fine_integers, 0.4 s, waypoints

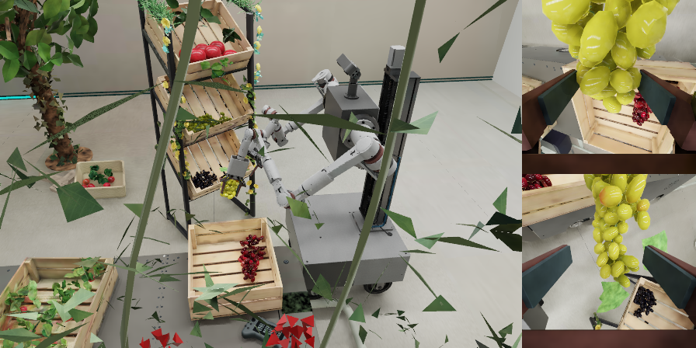R 499 -29 307, 54 20 -82, 80 -43 43, 78. L 579 113 278, 32 12 -94, -94 -1 -33, 65. Camera 582 1624 1419, -8 -82 -56, -99 10 0
49923,-2872,30663,23803,15885,8861,7772,57900,11261,27757,-20204,19586,-2149,6488

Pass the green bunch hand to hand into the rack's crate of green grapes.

54483,-1329,23662,23815,16019,8782,7773,57897,11255,27755,-20201,19592,-2148,2476
